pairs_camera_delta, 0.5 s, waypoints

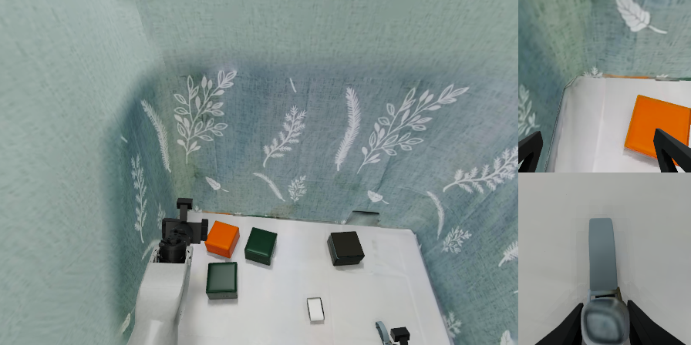R 405 548 791, 0 10 100, 99 -13 1, 34. L -231 164 843, -8 -16 98, 99 7 10, 89. Base. Camera 977, 0 -66 -75

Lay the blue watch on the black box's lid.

R: position x=-7 y=-30 z=-30 rotation rx=+0.1 ry=-0.3 rz=+0.6 grip=-6
